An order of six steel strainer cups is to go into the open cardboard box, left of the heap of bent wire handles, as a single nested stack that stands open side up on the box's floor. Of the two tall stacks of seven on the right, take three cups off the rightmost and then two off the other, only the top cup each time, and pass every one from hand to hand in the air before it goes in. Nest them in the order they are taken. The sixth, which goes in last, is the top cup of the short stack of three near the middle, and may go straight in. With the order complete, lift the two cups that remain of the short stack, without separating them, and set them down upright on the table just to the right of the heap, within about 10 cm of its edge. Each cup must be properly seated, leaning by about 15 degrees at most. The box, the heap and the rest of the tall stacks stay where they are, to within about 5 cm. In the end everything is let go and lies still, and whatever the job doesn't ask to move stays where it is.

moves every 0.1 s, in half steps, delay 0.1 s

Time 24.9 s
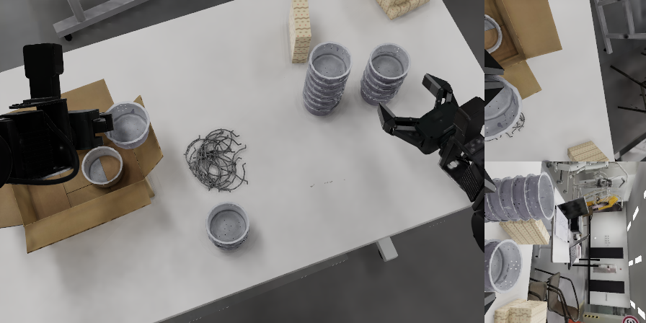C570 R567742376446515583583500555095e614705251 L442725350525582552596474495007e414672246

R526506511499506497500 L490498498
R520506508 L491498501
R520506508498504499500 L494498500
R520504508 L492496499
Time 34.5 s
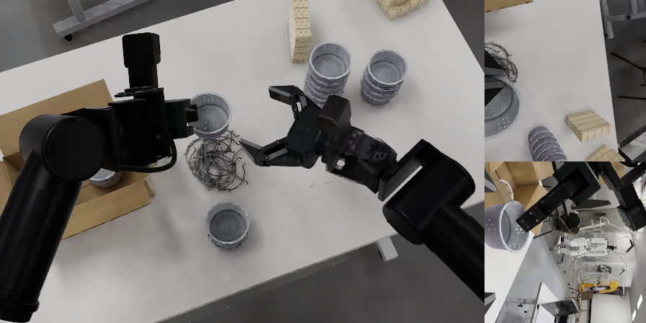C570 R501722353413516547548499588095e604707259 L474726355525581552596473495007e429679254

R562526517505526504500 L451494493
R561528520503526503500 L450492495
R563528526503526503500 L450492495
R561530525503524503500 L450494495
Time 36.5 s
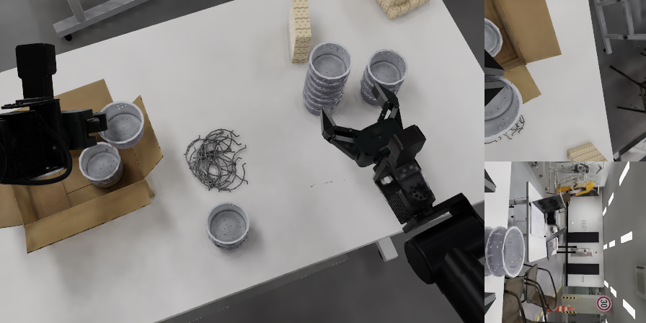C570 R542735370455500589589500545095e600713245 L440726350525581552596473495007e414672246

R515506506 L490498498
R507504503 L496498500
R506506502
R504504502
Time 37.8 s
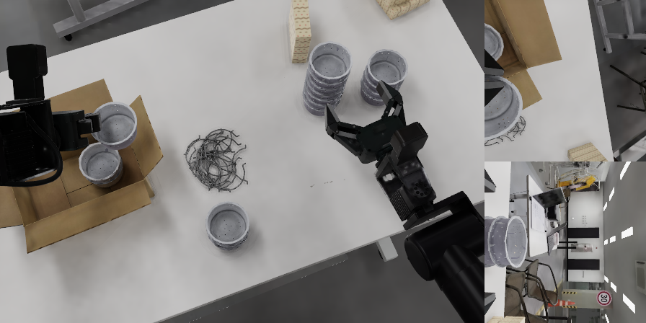C570 R544736373457500590590499543095e598713247 L436725350526581552596473494007e413671245

R474498554 L437512490
R473496556502500501495 L449534492
R472496553502500501495 L463550496
R475496546502500501495 L481566494
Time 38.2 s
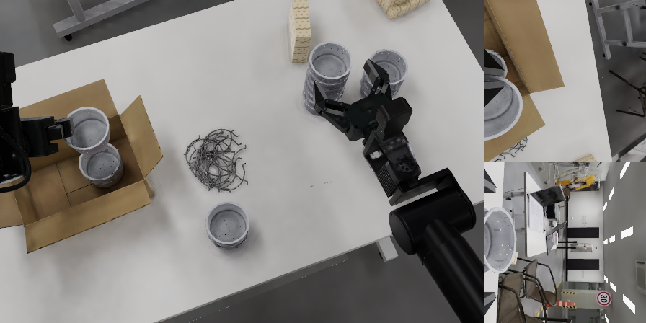C570 R539736384457500590590499543093e591712257 L425729349526581553596473494007e411670243

R480496539 L490570494
R487498523500500500475e494488530 L498572495
R493498508500500500475e508492516 L500572496
R498484499501498498483 L500570496
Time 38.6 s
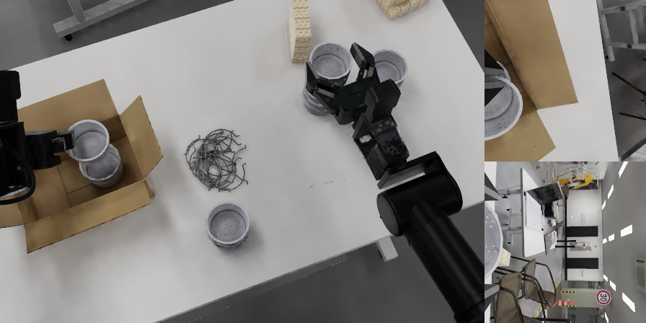C570 R536736390458499591591500542079e587710264 L423742348526581553596473494007e412673242

R498468499500498500491 L502568496
R492460493500500500491 L500554496
R484462487500500500491 L500544494
R472466478 L499536497
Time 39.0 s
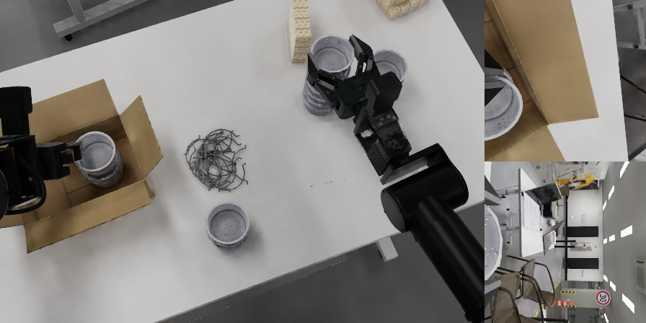C570 R535729390458500591591499542076e590710263 L423753348526581553596473494007e416677244

R465470475 L499534497
R460482471 L499522497497500501518
R460488471500494500490 L499510497497500501518
R458496470500486500490 L501474498500500500515
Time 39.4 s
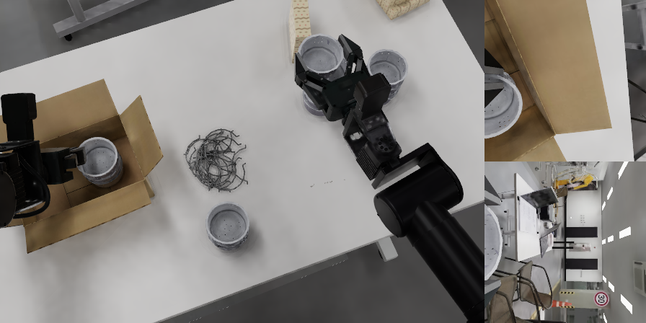C570 R528724386457499590590499543076e592711260 L423758348526582552596473494014e417678244

R457496472500480500490 L498444499
R467500476500482500490 L509424506
R470500479500486500490 L520424508e490494494
R472500480500488500490 L526426506e495496496
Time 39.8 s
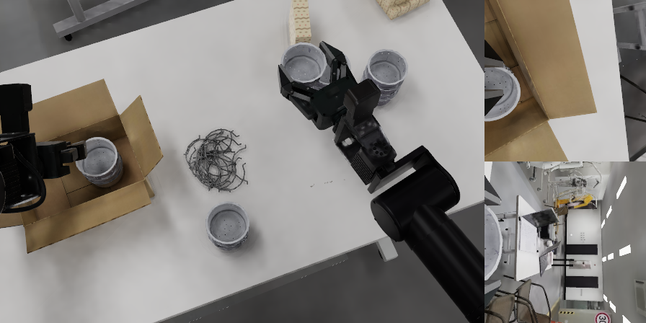C570 R520723381447500585585499553075e593711260 L424748347525582551596474495024e414676243

R472500480500488500490 L529430508
R472500480500488500490 L530432506
R472500480499488502490 L527428507
R469500481499488502490 L536432508
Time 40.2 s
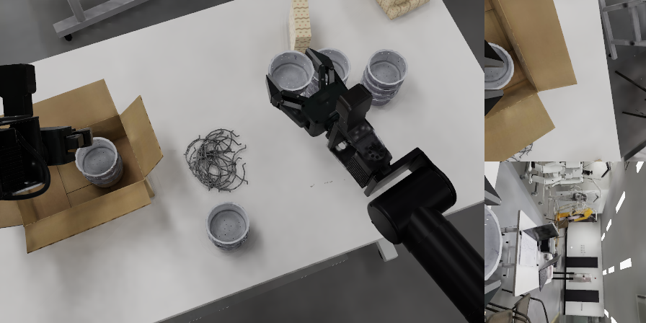C570 R515723377440500580580499560075e593711260 L430734348525582551596474495024e414675243

R467498480500488500490 L546438508
R471496482500490500490 L545452507
R466498478500486500490 L546462510
R460498475500484500490 L553466508
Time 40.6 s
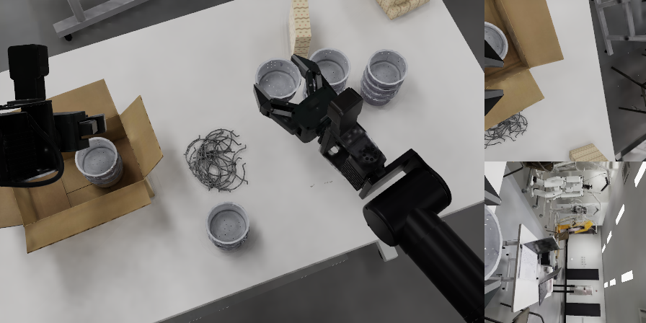C570 R508723373434500575575500566075e593711260 L439724349525582552596474495024e415674245

R459498475502484501490 L563472508
R457500472502482501490 L564482507
R457500472500482500490 L568492504
R457498474500484500490 L569496506
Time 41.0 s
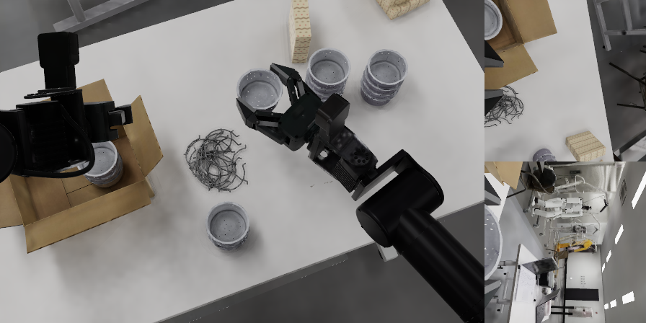C570 R500723367425500566566499575075e592710261 L451719350525582552596474495024e419675249

R457498474499484502490 L569498506
R456500471499482502490 L569498506
R474498483500490500490 L540498503
R477498487500492500490 L536498502
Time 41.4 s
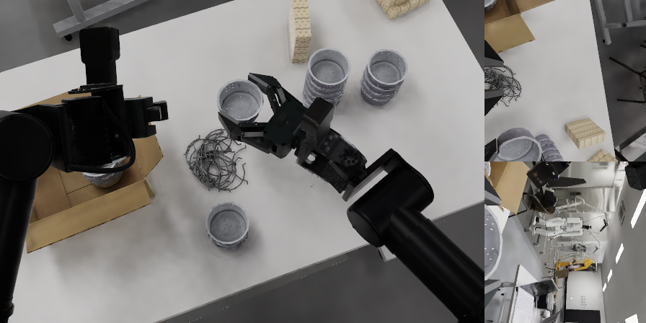C570 R492723362418500557557500582075e590710263 L464718352525582552596474494024e425678252

R473498482500490500490 L537500504
R472500484500490500490 L546498504e515502510
R484500491500494500490 L525502502
R488500493500494500490 L519500501
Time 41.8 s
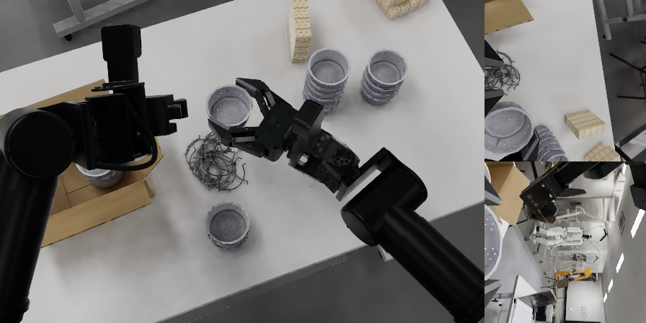C570 R488723359415500552552500585075e589710264 L471717352526582552596473494024e428679254

R485500490500494500490 L521498502
R485498490500494500490 L523498501
R487498490e502494512 L519502501
R490500494499496502490e502494512 L517502500
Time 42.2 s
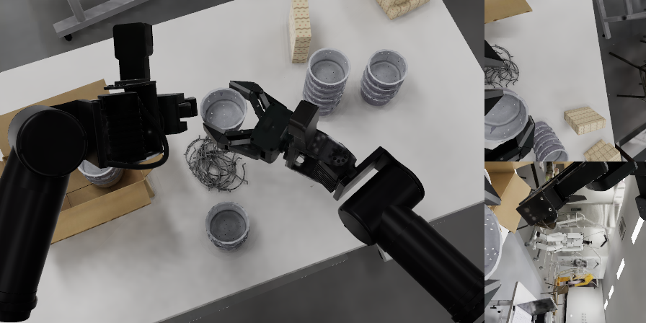C570 R486723357413500549549500587075e588710264 L475717353525581552596474494024e429679255

R490500494502494501490 L515502500
R490500494 L515504500
R490498494500496500490 L515504500
R493498495 L509504499
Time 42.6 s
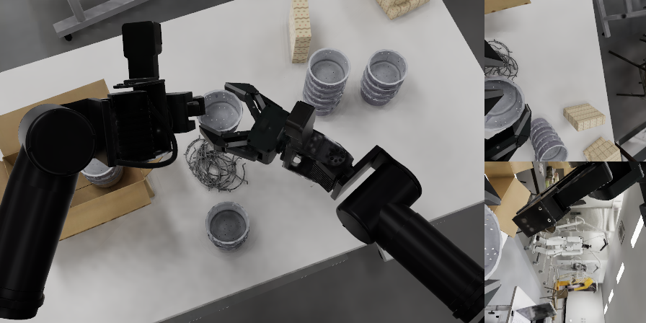C570 R484723356412500547547500588075e588709266 L477716353525581552596474494024e431680255

L503504499
hold
hold
hold
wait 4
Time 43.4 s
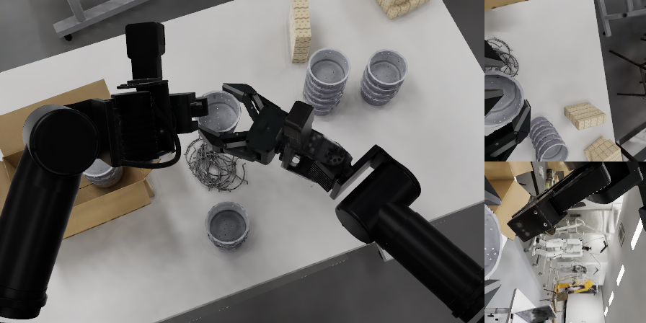C570 R483723356411500546546500589075e588709266 L478717353526581552596473494024e431680255

hold
L499520502
L498540506
L501546509
L506538513
L507520509500500500476
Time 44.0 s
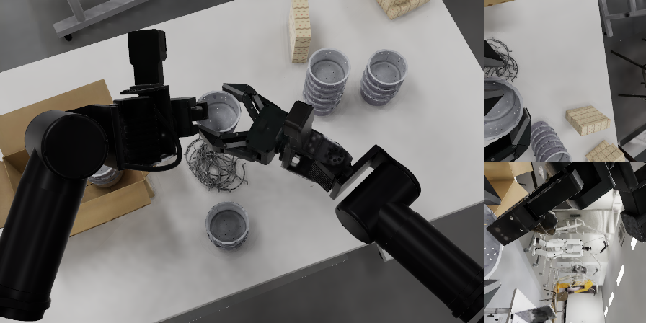C570 R483723356411500546546500589075e588709266 L478724355526581552596473495024e432681255

L503504503499500502476
L499498502500500500487
L497498503499500502494
L497498501499500502494
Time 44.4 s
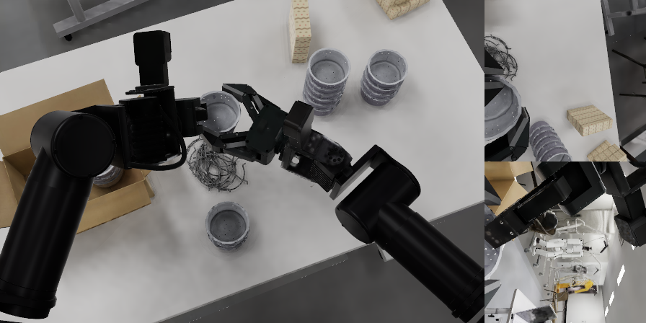C570 R483723356411500546546500589075e588709266 L479726355526582552596473495007e433681256

L496498500501500503494
R503500499500500500521 L496498500
R505502498500500500521 L497500501
R527502487500500500516 L487500499
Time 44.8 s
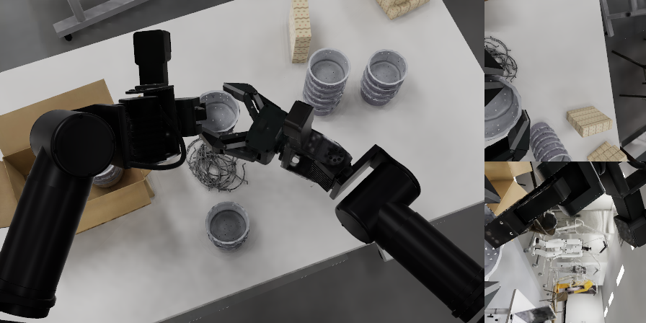C570 R483722356411499546546500589085e589709266 L479725355525582552596474495007e433681256

R546504478500502500505 L476500497
R560510481 L461498495
R562514484 L460494497
R565518500498512499500 L460492497
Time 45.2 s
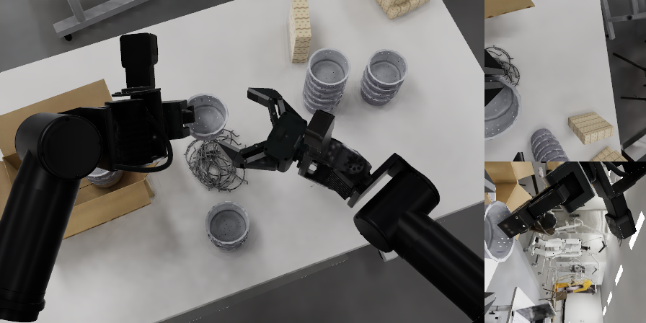C570 R492723353411499546546499589095e595709262 L473726354525582551596474495007e430681254

R565522511498522499500 L460494497
R560524516500524500500 L460494497
R561526520500522500500 L460494497
R562528523498522499500 L460494497
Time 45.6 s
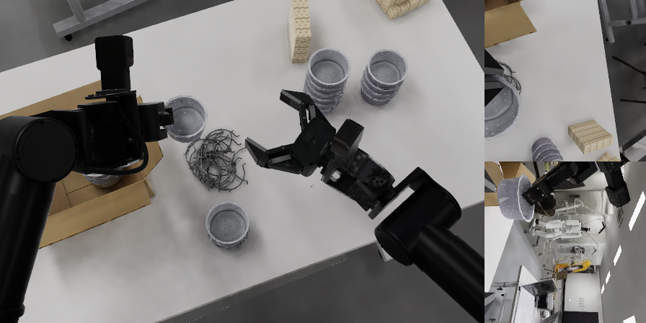C570 R504726355418498558558499582095e601709257 L465726353525582551596474495007e426679252

R563530526499522497500 L460494497
R561530525498522499500 L460494497
R561530525498522499500 L458494496
R559530524498522499500 L458496496
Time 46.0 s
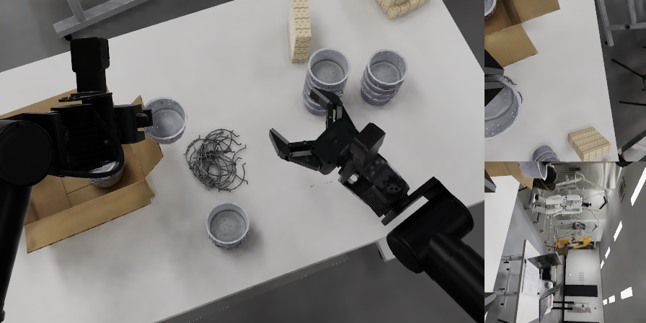C570 R517730361429499570570499571095e602710254 L457726352525582552596474494007e422677250

R559528524498522499500 L458496496
R560528522498522499500 L459498494
R562528523498524499500 L459498494
R556528521498522499500 L463498496
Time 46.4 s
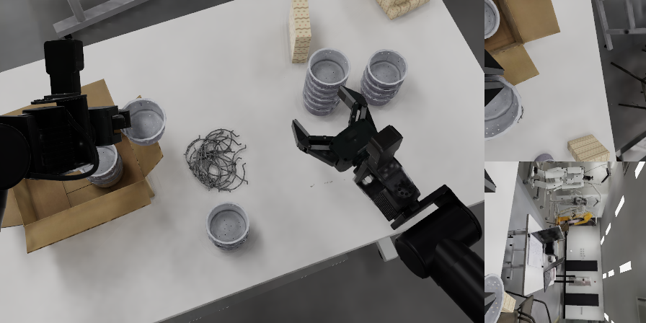C570 R529735366441499580580499559095e602710252 L448725351525582552596474495007e419675248

R547522517500516500500 L469498496
R537518515500514500500 L476498497
R522514509498508499500 L486500497
R517510507498506499500 L490498498
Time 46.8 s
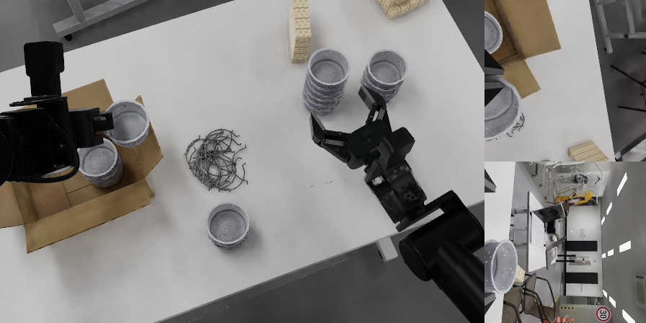C570 R537738370450499587587499550095e601711251 L442725351525582552596474495007e416674247

R522510509500508500500 L490498498
R521512506500508500500 L487498499
R517508507498506499500 L490500498
R517506507500506500500 L492500499
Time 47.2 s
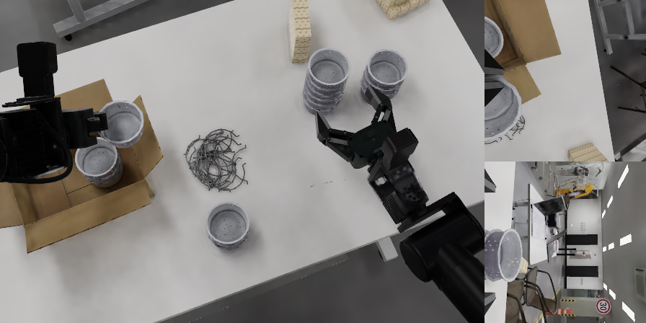C570 R540740371454499589589499546095e600712250 L440725350525582552596474495007e415673246

R517508507500506500500 L492498499
R515508506498506499500 L492498499
R512504507 L492498499
R507502503 L496498498
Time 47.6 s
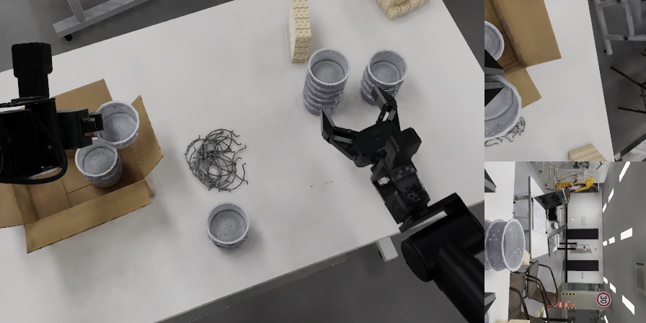C570 R543741372457500590590499543095e600712250 L438725350525582552596474495007e415673246

R506502502
hold
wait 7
R488500523 L476500497
R477500547 L451500493
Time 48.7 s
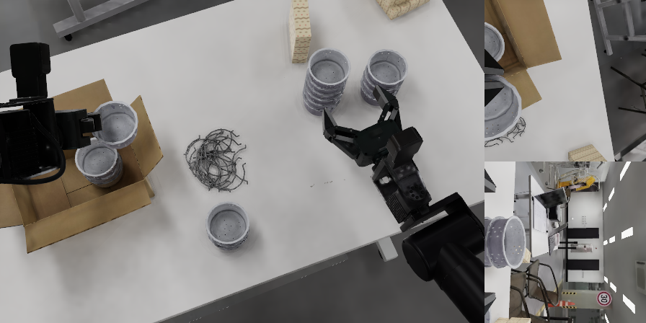C570 R544741373457500590590499543095e599712252 L437725350526582552596474494007e414672246

R466496562502500501496 L432508492
R465496566 L435516491
R468496558500500500495 L451538493
R473494551 L465554496
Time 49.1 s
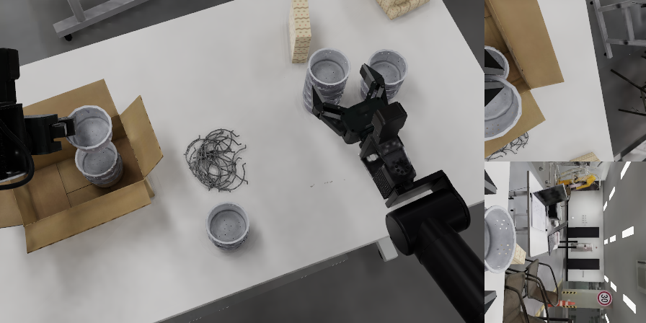C570 R538742385458500591591499542092e590711261 L426727349526581552596474494007e411670243

R484496530502500501474 L484570496
R490496509502500501475 L493574495
R494486500500500500483 L502574494
R494470498500500500492 L500574496
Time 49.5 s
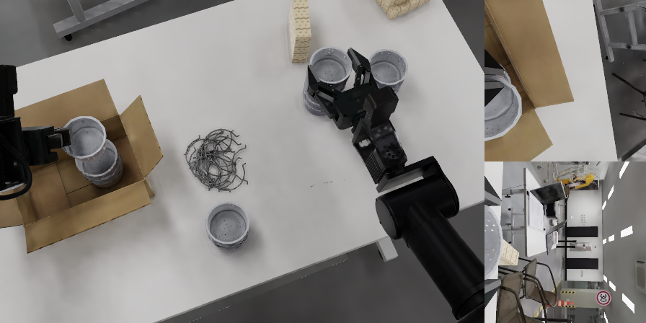C570 R536741390458499591591499542075e585709267 L422739349525581552596474494007e412673243

R489460491500498500491e539498490 L500562496
R483462484500498500491e538498487 L500548494
R463460474 L501538498
R454462469 L501536498
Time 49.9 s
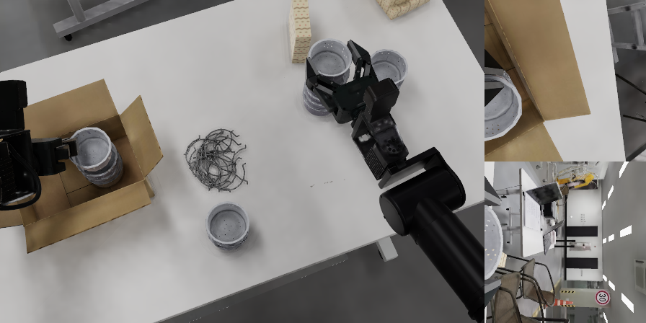C570 R534732389458499591591499542075e591709265 L422749348525582552596474494007e415676244

R454466469 L502524496498500499518
R459474473 L500512496500500500518
R459480473 L501478498500500500514
R460484471 L501450498
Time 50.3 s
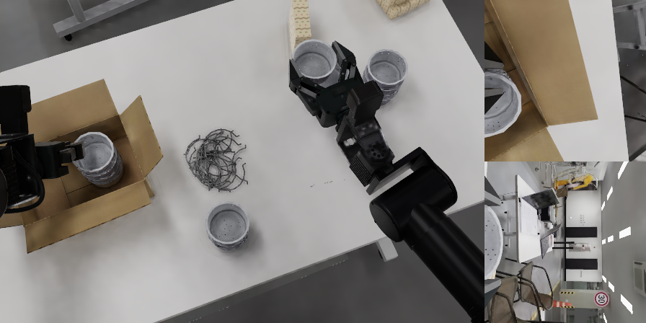C570 R526726384458499591591499542075e593710262 L423752348526582552596474494022e416677244

R461490473500490500490 L510428506
R464494477499484502490 L522426509
R473496481498486499490 L529432508e498498499
R472496480498486499490 L532432506e503502503
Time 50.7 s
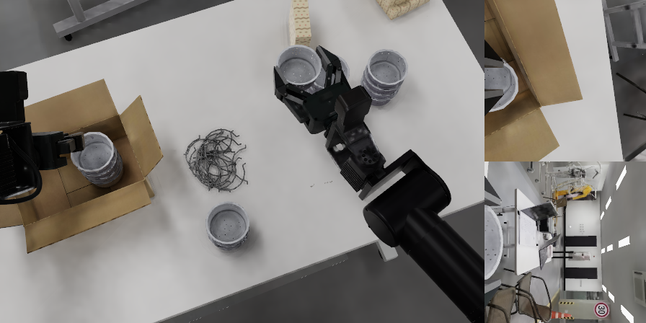C570 R519723380452499588588500548075e594710261 L426739348525582551596474495023e413674243

R470498479500486500490 L538436507
R470500479500486500490 L539440505
R464498477500484500490 L546446508
R459496473500482500490 L555448509
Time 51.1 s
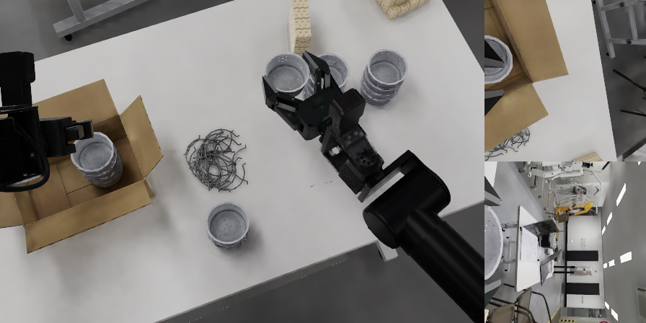C570 R513723376443500582582500557075e595709261 L433727348525582551596474495023e414674244

R473498482500488500490 L538470507
R473498482500488500490 L536482506
R464498477502484501490 L550482505
R457500474502480501490 L569484506
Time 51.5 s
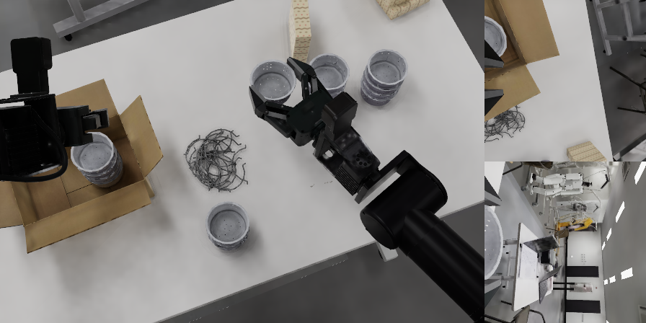C570 R507723371435500576576500565075e595709262 L441720350525582552596474495023e416674247

R457500474500480500490 L567490506e514506512
R455498473500482500490 L566496503e515506510
R456498471500482500490 L563498504
R454500470500480500490 L569498506
